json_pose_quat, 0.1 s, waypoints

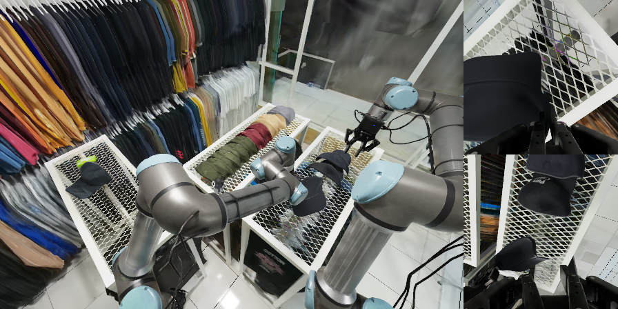R 583 -435 308, -27 29 -92, -39 -90 -17, 41. L 514 -160 127, 5 -16 -99, -19 97 -16, 11. Camera -61 62 955, 69 4 -72, 4 -100 -2
{"right": {"position": [0.583, -0.435, 0.308], "rotation": [0.119, -0.962, 0.183, 0.163], "gripper": 0.041}, "left": {"position": [0.514, -0.160, 0.127], "rotation": [0.016, -0.096, 0.992, -0.080], "gripper": 0.011}}

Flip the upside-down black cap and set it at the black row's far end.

{"right": {"position": [0.600, -0.392, 0.313], "rotation": [0.116, -0.963, 0.116, 0.213], "gripper": 0.040}, "left": {"position": [0.579, -0.164, 0.176], "rotation": [0.205, -0.003, 0.968, -0.145], "gripper": 0.000}}
